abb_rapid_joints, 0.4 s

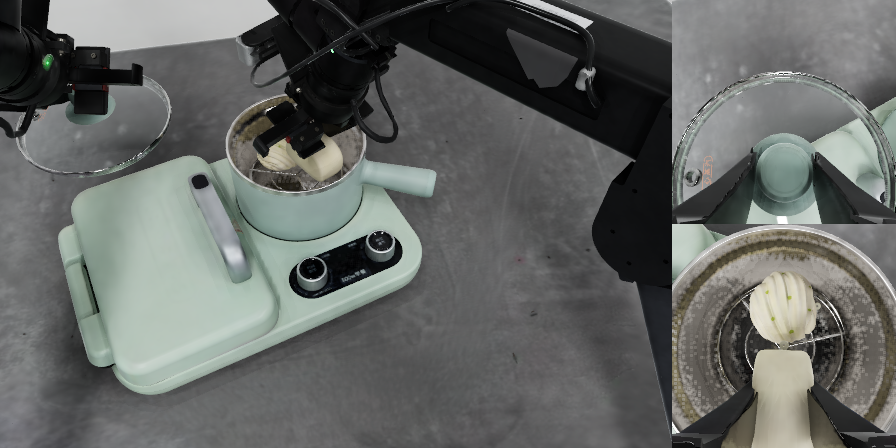R joints 34 122 121 -64 -2 1, 427 -23 152, 30 20 -93, 55 -84 0, 25. L joints -14 100 97 -46 1 0, 461 195 225, 61 -14 -78, -23 -97 0, 30. Camera -41 33 620, 60 -11 -79, -18 -98 0
T_ROB_R: MoveAbsJ [33.9,122.0,120.6,-63.9,-1.6,0.6], vmax, fine, tool0;
T_ROB_R: g_MoveTo 25.2;
T_ROB_L: MoveAbsJ [-13.6,100.1,97.0,-46.4,1.1,-0.2], vmax, fine, tool0;
T_ROB_L: g_MoveTo 30.4;

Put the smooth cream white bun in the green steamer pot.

T_ROB_R: MoveAbsJ [33.7,121.3,114.7,-58.5,-1.8,0.5], vmax, fine, tool0;
T_ROB_R: g_MoveTo 0.0;
T_ROB_L: g_MoveTo 0.0;
